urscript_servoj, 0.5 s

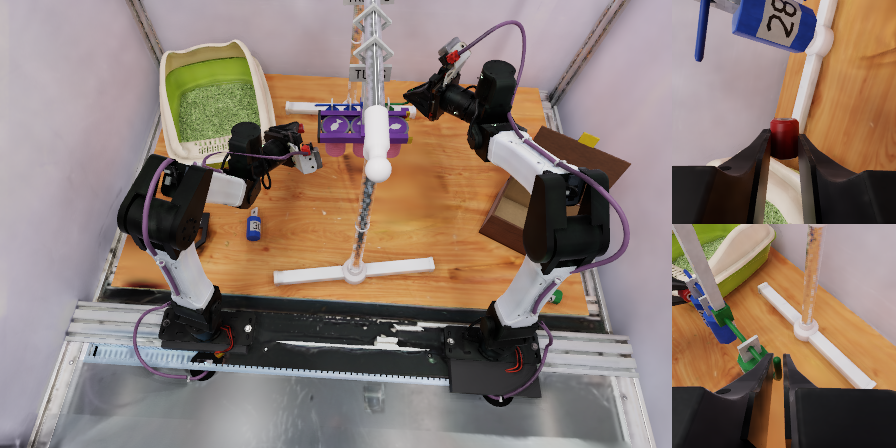R joints 10 103 72 22 -43 -7, 486 -105 248, 59 80 -11, 80 -60 1, 6. L joints -14 100 40 48 25 69, 449 151 144, 76 -62 -19, -42 -24 -88, 22. Camera -193 27 921, 46 2 -89, 6 -100 1
servoj([0.1708, 1.7894, 1.2505, 0.3864, -0.7482, -0.1199]) # right
rq_move(239) # right
servoj([-0.2407, 1.7451, 0.6903, 0.8403, 0.4376, 1.2032]) # left
rq_move(192) # left

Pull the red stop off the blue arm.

servoj([0.1633, 1.7882, 1.2494, 0.3847, -0.7469, -0.1226]) # right
rq_move(255) # right
servoj([-0.3005, 1.6653, 0.7651, 0.2456, 0.2990, 0.5624]) # left
rq_move(240) # left
